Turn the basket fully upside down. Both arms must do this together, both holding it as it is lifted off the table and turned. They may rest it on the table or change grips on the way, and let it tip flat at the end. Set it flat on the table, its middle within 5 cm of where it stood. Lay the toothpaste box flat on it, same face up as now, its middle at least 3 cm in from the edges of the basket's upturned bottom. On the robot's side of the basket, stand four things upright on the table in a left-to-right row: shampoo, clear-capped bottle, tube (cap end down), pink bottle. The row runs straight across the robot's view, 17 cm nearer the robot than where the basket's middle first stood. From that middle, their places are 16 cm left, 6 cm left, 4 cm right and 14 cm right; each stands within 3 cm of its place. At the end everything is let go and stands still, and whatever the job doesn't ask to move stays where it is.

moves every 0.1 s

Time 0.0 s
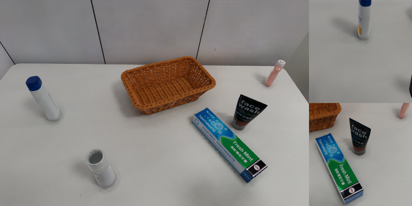C550 R575565283493554584600502507100 L414565282490556582599501511100

R495503510499496497500 L505502508499505500500
R491506520498492494500 L510505516498509500500
R486509531497487491500 L517507526497513501500
R482510538497484489500 L520508532497516501500
R485507532498487491500 L518505528498514501500
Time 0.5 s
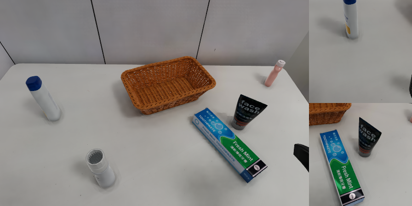C550 R571568291488558580598495518100 L418568287498560580600504500100

R485507532499487491500 L520506530499513500500
R484508534499487490500 L521507534498512501500
R485508532499488490500 L520507532498512502500
R485508534500488489500 L523507533499513502500
R486509536500487488500 L524507535499512503500
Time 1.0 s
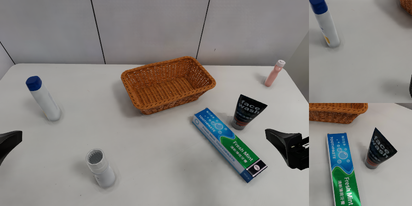C550 R565572305481563575592484536100 L426572300512564576598506479100

R487508534500488489500 L522507533499511503500
R486508535500487488500 L522507535499510503500
R485507538500488489500 L522507537500510504500
R486504537501489490500 L521505535500510504500
R484504538502488490495 L523503536501510504495
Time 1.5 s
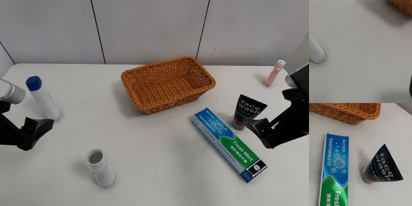C550 R559576318479568570581471552099 L434577313519569570593511464099

R483505540502487489495 L524503538501510504495
R484505537501488490500 L522503535501508503500
R483505538501488490500 L523503537502508503500
R483506540501487489500 L524504538501508504500
R484505537502488490500 L522503535501508504500
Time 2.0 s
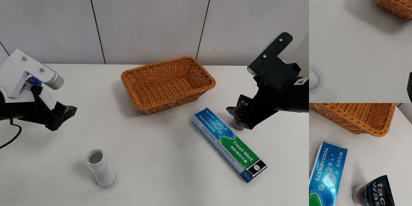C550 R554580331478572565567463564096 L442580325522571566587516454096

R484505538502488490500 L523504536501508504500
R482506540501487490500 L524505537501508505500
R484506537501488490500 L522505535501508504500
R483507538501488490500 L522505536501508504500
R483508539500487490500 L523505537500509505500
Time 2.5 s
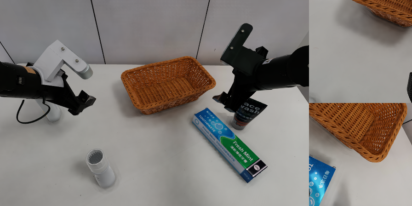C550 R546584348477576561549454575096 L451585340525575562578522442096

R484508536500487491500 L522505535500508504500
R484509535500486490495 L523506534499508504495
R483510536499486490495 L524509534498509504495
R485509534499487491500 L522509530498509504500
R484510534499486491500 L523509531498509503500
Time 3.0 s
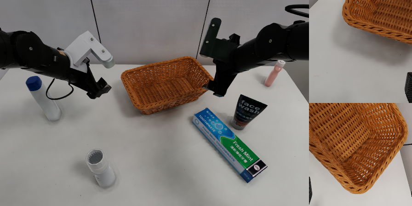C550 R540587363476579557528449582091 L459588354527577558569526433091

R483511535499485491500 L524509532497510503500
R484510533499486493500 L523509530497509503500
R484510534499485493500 L523509530497510503500
R483511535499484493500 L524510531498511503500
R485510533499486494500 L523510529498510502500
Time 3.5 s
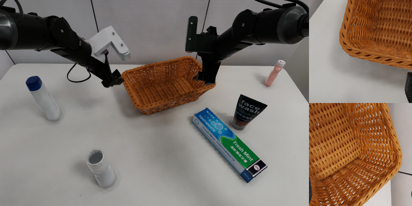C550 R532592377473582551505448585091 L467592368530580551558528423091

R485512533499485494500 L523511529498510501500
R485513534499484495500 L524513530497511501500
R487513532499485495500 L522512528498510500500
R488514529499486496495 L519512525498509500495
R489513525500488497495 L516512521498508500495
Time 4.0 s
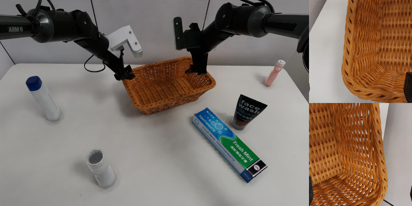C550 R525597391469584545484449584088 L476598379536582545545527415088

R491512522500489497500 L514510518498507500500
R493510518500490498500 L512509515499506499500
R496507513499493499500 L508506510499504499500
R497507509499495499500 L506505508
R498507508500495499500 L505505506499502499500
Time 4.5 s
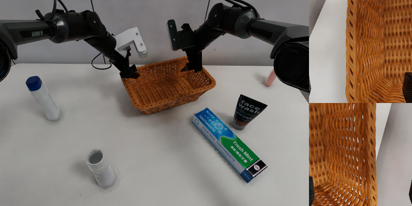C550 R522601397466584542474449582087 L480601384538583542539527412087

R498507507500495499500 L505505506
R498507506500496499500 L505505505499502499500
R499507506500496500500 L504505505
R499506506500496500500 L504505505499502499500
R499506505500496500500 L504504504
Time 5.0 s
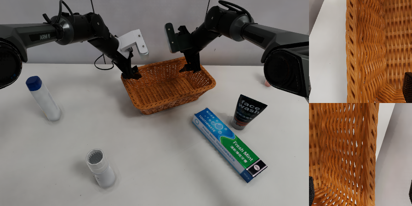C550 R520604400465584541469449580087 L481604386539583540536527411087

R500503503 L503502503
R501501502 L502500502
R502500501 L502499501
R502499501
R502500501
hold
R502500501
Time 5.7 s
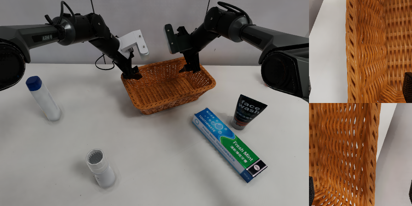C550 R520605400464584540467449579087 L482605387539583540536526410087

R502500501
R502500501
hold
hold
hold
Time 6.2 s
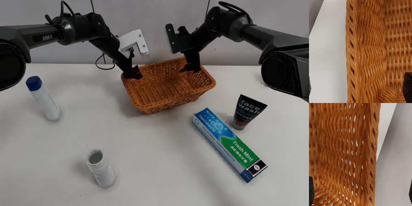C550 R520605400464584540467449579087 L482604387540583540536525410087

hold
hold
R498510502500501500500 L504510503
R496521505 L508520506500501500500
R494529508499501500494 L510528508500501500484
R493531510500501500494 L511531510501501500484
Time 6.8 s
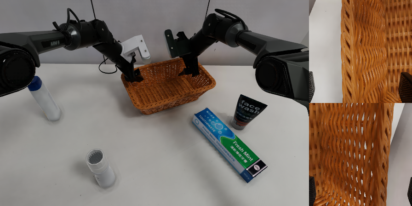C550 R520612402464585538467450580083 L483611388540584538536523410076

R493524509501501500492 L510523509502501500477
R493516507501501500495 L510516508502501500484
R494506505502501500474 L508506506503501500468
R495500504502501500476 L506500504503500500475
R497498503502501500487 L504497502503500500487
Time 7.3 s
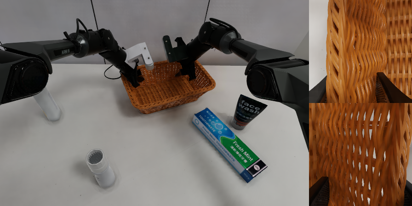C550 R519617404465585539469450581059 L485617390540584537535523409035

R496501501501500500494 L502498503
R496502501501499500495 L502499503
R496502501501499500495 L502498503
R497495500501499499485 L503492501503500500493
R497487498500499499490 L503486500504500501493
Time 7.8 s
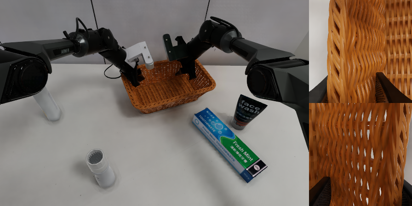C550 R519615404464585538470451582053 L485616390541583538536523410033

R499477494498499498472 L504476495506500502486
R500471490496498496477 L505470491507500503488
R504467482493498494468 L508465485510501504482
R506467476492498494475 L510464481512501505486
R509472469492499494470 L512466474511501505480
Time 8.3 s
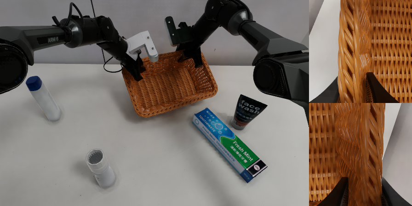C550 R521601399466589531469458585024 L488604384539582542537528411016

R510477466494499495477 L513470470510502505484
R505475477502501499485 L508468482514502507490
R500469491512500502490 L504464490516502507491
R496461501520501504491 L500458500518502506491
R494456507524502506491 L497455507521504506491
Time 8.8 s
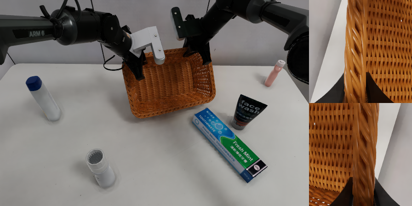C550 R524589390466587535472455585010 L490590378533576557529549418010

R494467507519501504491 L499466507516504504491
R495479506512500501491 L500479503510502501491
R497488504507498499491 L502489500505501499491
R497491503506498499491 L503492499503500499491
R498491503506498499491 L504491499
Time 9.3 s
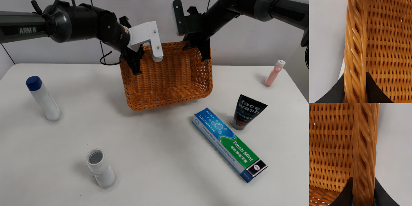C550 R523585391464583543476447581010 L489585380532571563525557422010

R498491503505498499491 L504491499
R498490503505498498491 L504491499
R498490503505498498491 L504491499
R498490503505498498491 L504491499
R498490502505498498491 L504491499
R498490502505498498491 L504491499
R498490503505498498491 L504491499
R498490503505498499491 L504492499
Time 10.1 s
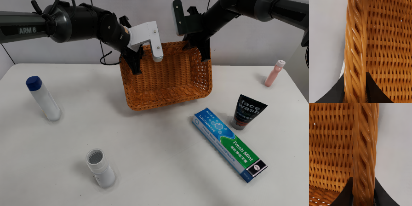C550 R523584391464582544476447581010 L488585380531571563525558422010

R498491502505498499491 L504492499
R499491503505498498491 L504493499
R498492503505499498491 L503494500
R498493503504499499491 L503494500
R498493503504499499491 L503494500
R498492503504499499491 L503494500
R498493503504499498491 L503494500
R498493503504499499491 L504495500
R498492503504499499491 L503495500
R498492503504499499491 L503495500
R498493503504499499491 L503495500
R498493503504499499491 L503495500
R499492503504499498491 L503495500
R498486504511502500491 L502488504508504501491
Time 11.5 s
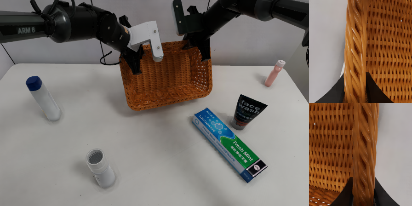C550 R523584391464582544476446580010 L488584380531570564525558423010

R498479505517506502491 L500481508514508503491
R498476506523509504491 L499479512519510505491
R498476507525510504491 L499478515522511505491
R499477508526509504491 L500480514523511505491
R499479507526508503491 L501482513523510504491
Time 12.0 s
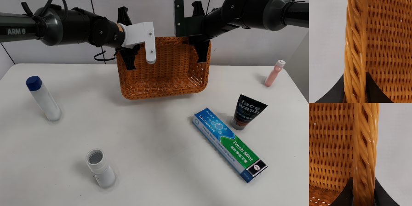C550 R523578391467567567489427568010 L487579385537556574512576437010

R500482507526507503491 L503486510522508504491
R501485506526506502491 L505489508522507503491
R503490506526504501491 L506495505523505503491
R504495506526502501491 L508501503523503503491
R503502505526500501491 L510508501522502503491
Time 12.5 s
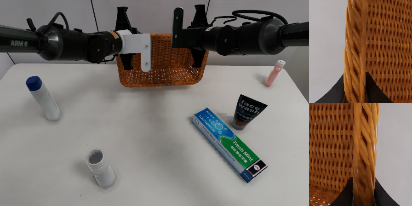C550 R524575391470542586497410543010 L487576388541533585505592462010

R504509504525499501491 L510514499521501503491
R503516503524499501491 L510521497520500503491
R503519502524498501491 L510525496520500503491
R503521502524498501491 L510528496520500503491
R503522501524498501491 L510530496520501503491
